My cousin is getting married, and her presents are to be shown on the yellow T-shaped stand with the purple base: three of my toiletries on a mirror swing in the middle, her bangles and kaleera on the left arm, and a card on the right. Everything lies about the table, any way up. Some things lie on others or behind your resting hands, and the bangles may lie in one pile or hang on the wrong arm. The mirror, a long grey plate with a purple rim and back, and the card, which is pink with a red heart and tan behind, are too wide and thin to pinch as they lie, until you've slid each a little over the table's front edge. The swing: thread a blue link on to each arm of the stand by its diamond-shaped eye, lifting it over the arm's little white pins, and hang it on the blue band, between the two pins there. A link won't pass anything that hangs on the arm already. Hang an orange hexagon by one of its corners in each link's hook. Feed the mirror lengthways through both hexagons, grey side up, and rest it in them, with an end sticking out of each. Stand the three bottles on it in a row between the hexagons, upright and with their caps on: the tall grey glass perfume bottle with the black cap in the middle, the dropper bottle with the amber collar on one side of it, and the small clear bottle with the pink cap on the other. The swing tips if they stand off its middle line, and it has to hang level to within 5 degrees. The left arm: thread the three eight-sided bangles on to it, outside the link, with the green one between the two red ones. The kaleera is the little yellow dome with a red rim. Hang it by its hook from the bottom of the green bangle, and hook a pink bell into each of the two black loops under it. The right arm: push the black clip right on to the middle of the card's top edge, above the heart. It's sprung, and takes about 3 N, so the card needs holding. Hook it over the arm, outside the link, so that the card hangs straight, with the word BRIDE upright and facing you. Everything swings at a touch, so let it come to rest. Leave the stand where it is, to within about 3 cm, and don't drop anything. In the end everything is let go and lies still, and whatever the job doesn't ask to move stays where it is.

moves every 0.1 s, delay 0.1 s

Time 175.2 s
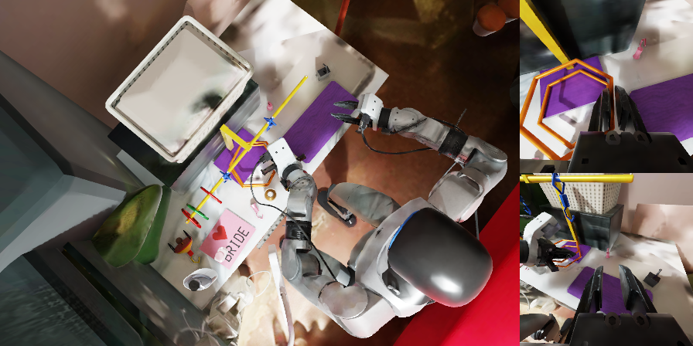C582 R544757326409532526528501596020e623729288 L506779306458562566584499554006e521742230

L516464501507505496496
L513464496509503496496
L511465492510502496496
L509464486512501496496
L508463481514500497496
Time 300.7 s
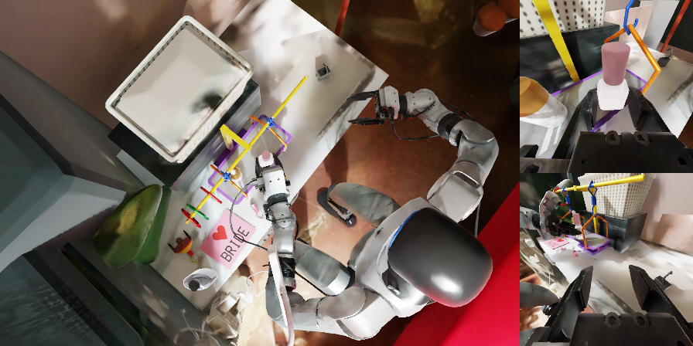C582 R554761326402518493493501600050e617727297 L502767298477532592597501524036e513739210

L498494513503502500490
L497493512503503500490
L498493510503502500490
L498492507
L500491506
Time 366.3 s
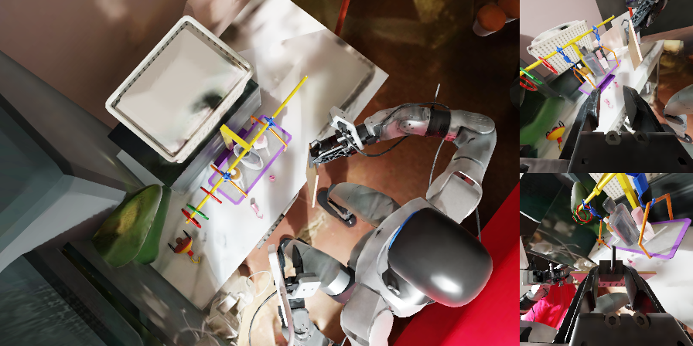C582 R531749295412534468498566575032e615721303 L514752242489519598591541502029e557733173

R508493536515512496490 L475501495486503507500
R506494536516512496490 L475503495484503508500
R506494535516512495490 L475505495483503508500e471487493
R503494534516513495490 L474507496481504510500e468486495
R502495532515514494490e500498501 L473507496481504511500
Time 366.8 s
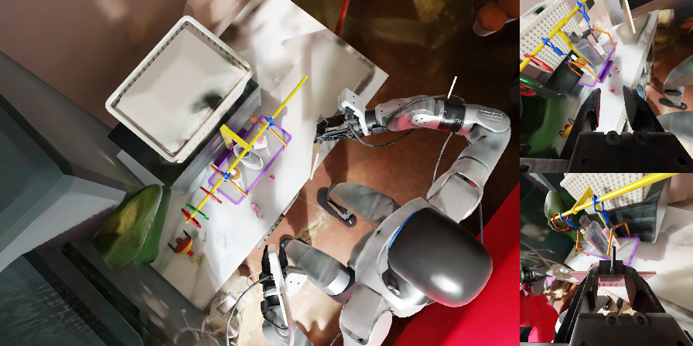C582 R533746310411545492516547587032e618715304 L507754242496541591586548481029e545729170

R499495529515515494490e496502502 L475508497482503510500
R497493527516515493490 L477508497482503510500
R494494523516516493490 L478507497483503510500
R493496519515516493490 L479506497485503509500
R497500511509511494490 L483503497491501507500
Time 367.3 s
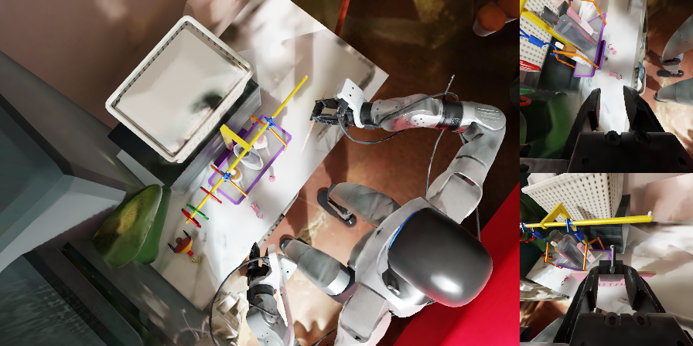C582 R531742321416550522538524589032e615715306 L500758242498563577576551460029e532725171

R498501510507510494490 L483502496492500506500
R498501510507511495490 L482502496491500507500
R496499510508511495490 L481501498491501507500
R499501507506507496490 L485499497494499505500
R500501507505506496490 L485499497495499505500
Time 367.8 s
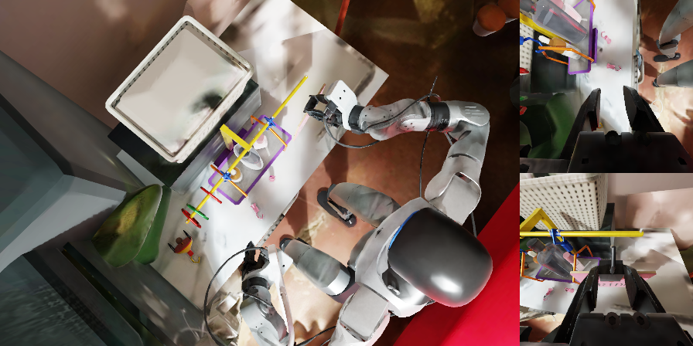C582 R528741324424551539552511585032e608718308 L497761242499573569570550449029e527723173

R499500508506507496490 L484498498495499506500
R497498508507508496490e485510502 L483498499494500507500
R498500509507509496490e485510501 L482499497493499507500
R500501510506507496490 L484497497495499506500
R502500509505505497490 L485496498497498505500
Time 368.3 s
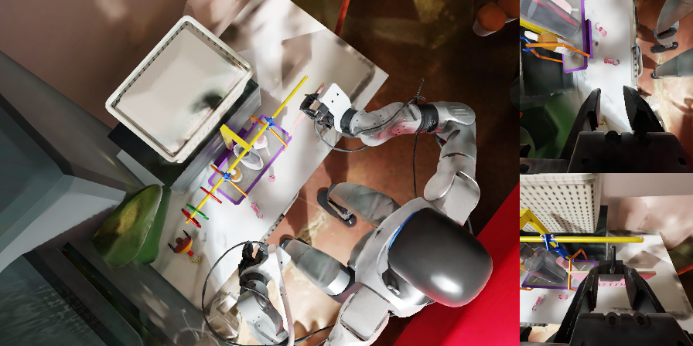C582 R526740326430551549559503581032e603721309 L496763242498579562566548442029e523722174

R503501506502503498490 L487494498499497504500
R502500505 L487493499500497504500
R502499505 L487493499501497504500
R502499504 L487492499501498504500
R502499504 L487492499501498504500
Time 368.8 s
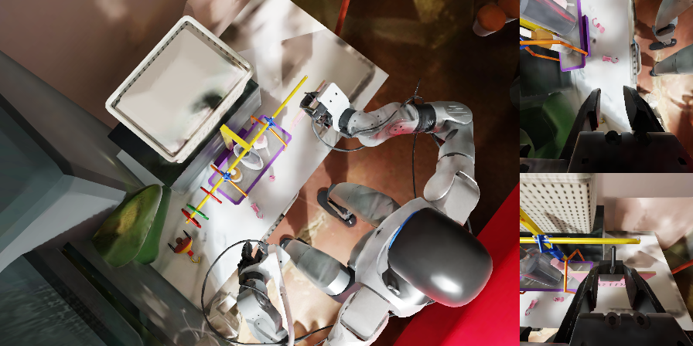C582 R526741327432552551560501580032e602721309 L495764242498580560566546440029e523722174

R502499504 L487492499501497504500
R502499504 L487492500501497504500
R502499504 L487492500501497504500
R502499504 L487492500501497504500
R502499504 L488492499501497504500
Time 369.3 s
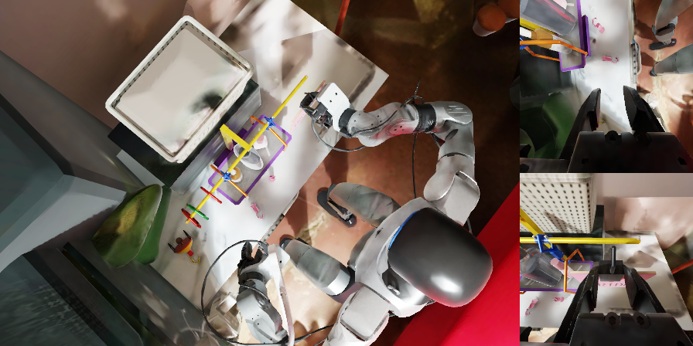C582 R526741327432552551561501580032e602721309 L495764241498580560566546440029e523722174

R501499504 L488492500501497504500
R501499504 L488491500501497504500
R501499503 L487491500501497504500
R501499502 L487491500502498504500
L487491500502498504500
